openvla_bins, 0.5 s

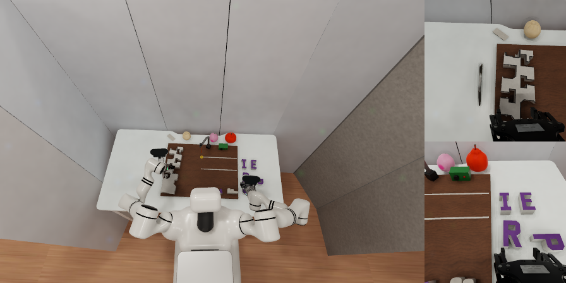R 226 272 1439, 3 -8 100, 100 7 -3, 59. L -287 170 1434, -2 14 99, 100 -3 3, 61. Camera 1452, 1 -48 -88

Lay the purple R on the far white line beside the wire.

128 125 163 128 134 137 231 128 128 128 128 128 128 255
